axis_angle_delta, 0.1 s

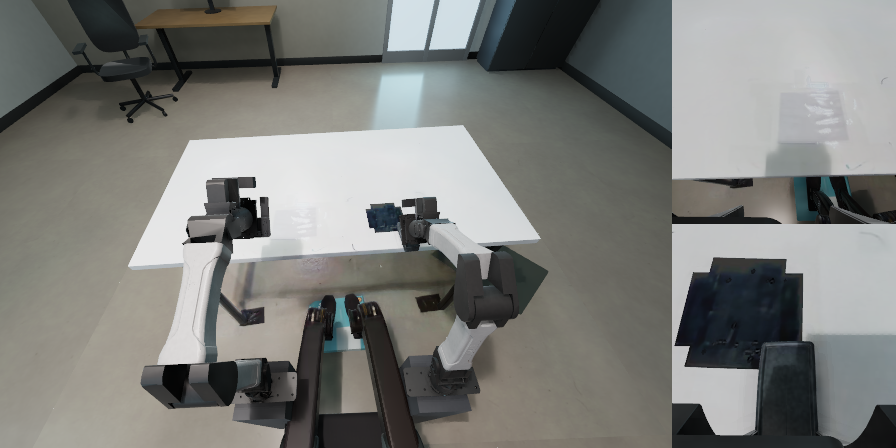R 431 -238 24, 63 5 -78, 8 -100 -1, 42. L 334 253 238, 75 1 -67, 1 -100 -1, 74. Camera -120 27 810, 63 0 -78, -3 -100 -2

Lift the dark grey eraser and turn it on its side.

right position: 1.0 3.4 2.9; rotation: -0.05 -0.88 -0.48 5.7; gripper: 0.0
left position: 0.0 0.0 0.0
